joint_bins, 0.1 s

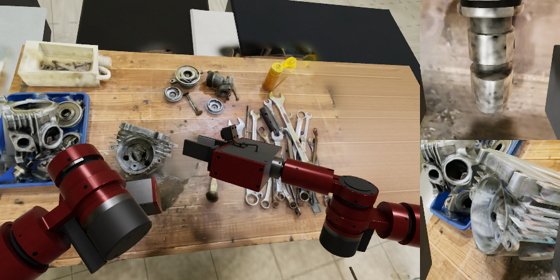R joints 158 -68 -4 86 20 -15 -81, 524 -70 192, 53 76 -37, 43 -62 -66, 44. L joints -133 -116 145 -53 -26 93 121, 439 76 65, -3 -10 -99, 1 99 -10, 45. Camera 323 21 646, 41 -23 -88, -18 -97 17

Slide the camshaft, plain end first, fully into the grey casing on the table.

128 128 128 128 128 128 128 143 140 130 132 108 146 133 124 146
